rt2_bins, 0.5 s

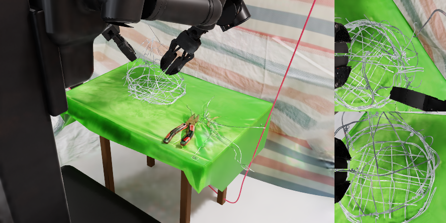R 418 -10 132, -31 48 -82, 21 -81 -55, 5. L 390 135 156, 42 -39 -82, -68 -74 0, 5. Camera -578 -798 755, 66 52 -54, 62 -78 0

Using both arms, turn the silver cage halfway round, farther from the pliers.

0 128 128 128 128 127 128 163 129 128 128 129 129 128 162
